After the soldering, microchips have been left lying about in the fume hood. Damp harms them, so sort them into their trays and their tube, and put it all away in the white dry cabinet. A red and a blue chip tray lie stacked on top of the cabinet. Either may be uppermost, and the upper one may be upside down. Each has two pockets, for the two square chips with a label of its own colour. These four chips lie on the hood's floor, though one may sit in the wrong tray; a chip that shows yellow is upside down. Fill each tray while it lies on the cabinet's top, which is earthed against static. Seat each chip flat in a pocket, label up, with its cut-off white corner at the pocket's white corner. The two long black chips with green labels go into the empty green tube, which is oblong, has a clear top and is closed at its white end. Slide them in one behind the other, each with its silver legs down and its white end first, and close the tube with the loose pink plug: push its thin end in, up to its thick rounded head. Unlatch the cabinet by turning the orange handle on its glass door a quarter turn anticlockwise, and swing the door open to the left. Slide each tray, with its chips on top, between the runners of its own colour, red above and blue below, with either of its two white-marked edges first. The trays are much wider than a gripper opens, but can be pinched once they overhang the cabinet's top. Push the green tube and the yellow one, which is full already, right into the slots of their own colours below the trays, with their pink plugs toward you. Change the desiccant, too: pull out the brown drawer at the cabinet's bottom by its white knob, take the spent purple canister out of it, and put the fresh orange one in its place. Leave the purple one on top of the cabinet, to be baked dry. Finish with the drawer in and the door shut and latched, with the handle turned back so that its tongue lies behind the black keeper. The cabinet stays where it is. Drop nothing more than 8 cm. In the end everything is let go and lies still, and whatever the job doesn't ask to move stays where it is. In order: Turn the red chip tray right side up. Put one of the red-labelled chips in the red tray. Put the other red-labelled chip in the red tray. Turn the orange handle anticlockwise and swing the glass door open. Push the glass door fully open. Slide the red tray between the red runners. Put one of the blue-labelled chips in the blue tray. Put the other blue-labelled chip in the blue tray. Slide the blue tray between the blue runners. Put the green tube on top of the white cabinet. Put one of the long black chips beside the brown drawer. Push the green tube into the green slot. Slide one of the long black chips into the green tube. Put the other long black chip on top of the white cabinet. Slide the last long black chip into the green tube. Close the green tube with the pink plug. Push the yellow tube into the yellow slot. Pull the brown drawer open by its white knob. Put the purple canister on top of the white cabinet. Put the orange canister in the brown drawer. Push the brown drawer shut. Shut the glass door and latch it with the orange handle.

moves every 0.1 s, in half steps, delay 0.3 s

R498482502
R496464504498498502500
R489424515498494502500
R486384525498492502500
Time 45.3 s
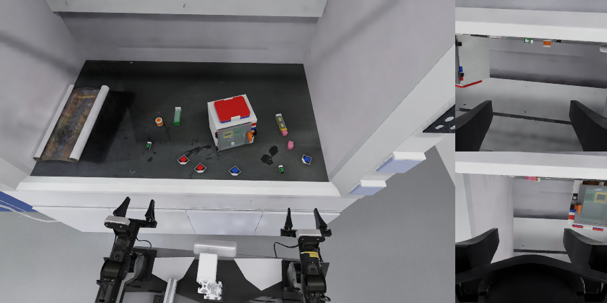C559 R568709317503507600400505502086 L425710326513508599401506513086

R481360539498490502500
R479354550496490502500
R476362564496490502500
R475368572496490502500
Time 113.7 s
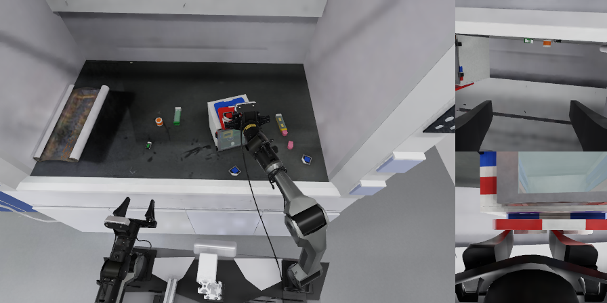C559 R516680403484540590402500482047 L425710326513508599401506513086

R497454422517476511500
R492468444517478509500
R495486450523476508500
R496504448526474506500
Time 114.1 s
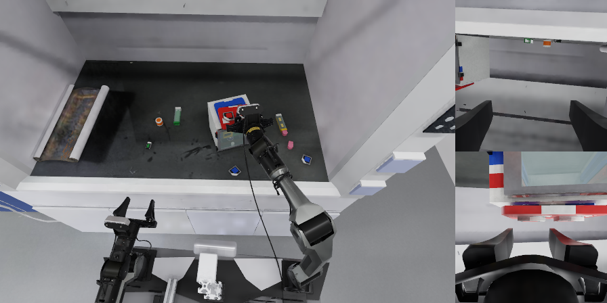C559 R518675393479539590403499478047 L425710326513508599401506513086

R503530450530472504487
R503544458534474500487
R501530478528482500494
R507534487524492502500
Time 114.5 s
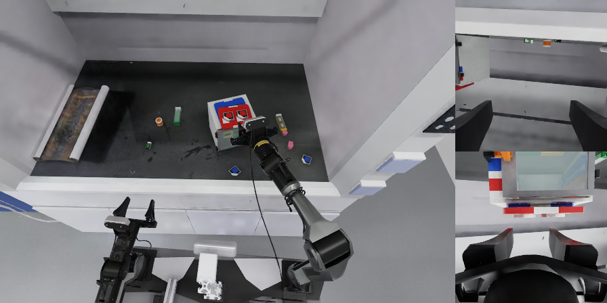C559 R519677383467530590406499465041 L425710326513508599401506513086

R514540493522496506500
R516538495520498507500
R520544501521502511500
R522548506519506515500
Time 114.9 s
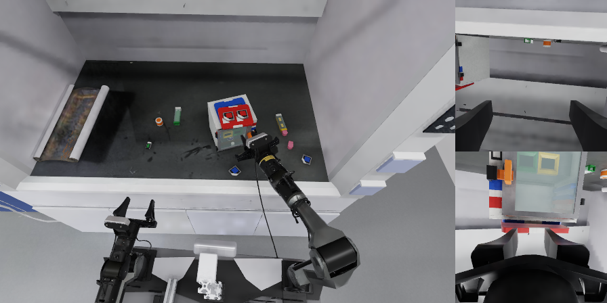C559 R521687378460522589410508457035 L425710326513508599401506513086

R523548510517508515500
R521544517513512517500
R520534523513514519500
R518526523513514517500
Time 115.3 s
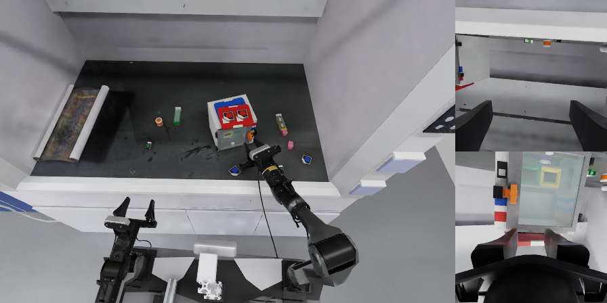C559 R524696376460514590410509458035 L425710326513508599401506513086

R513522521511512515500
R511516517511510513500
R507510514509508511500
R507510512509508509500
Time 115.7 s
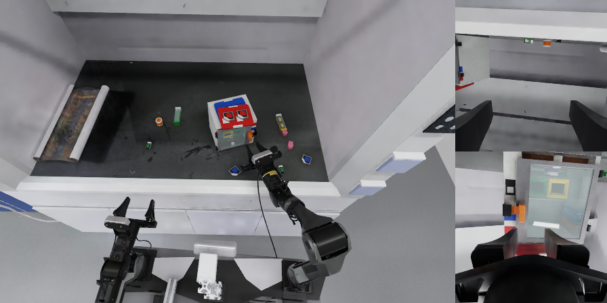C559 R526701379465508593407505464035 L425710326513508599401506513086

R505510514509508509500
R507512514509508509500
R507512516509508509500
R505506512509506509500
